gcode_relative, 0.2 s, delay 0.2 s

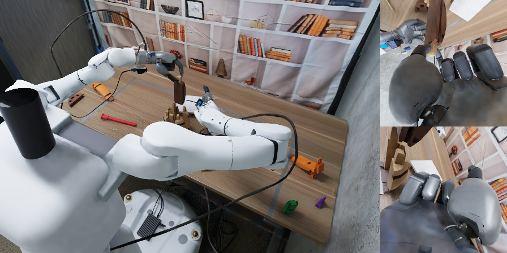R 619 -72 212, 61 79 11, -17 0 98, 52, tips -67 -133 233, -64 -197 232, -28 -136 138, -7 -141 132, 7 -152 120. L 533 10 315, 1 -50 -87, 100 1 1, 9, tips -59 157 216, -60 177 217, -32 148 126, -15 158 120, 5 162 111. Camera -231 -439 965, 60 31 -73, 46 -89 0

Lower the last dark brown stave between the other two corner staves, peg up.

T1 G91 G1 X-1.3 Y0.4 Z-5.2 A-0.1 B0.8 C-0.1 S54.9
T2 G91 G1 X0.0 Y0.0 Z0.0 A0.0 B0.0 C0.0 S0.0
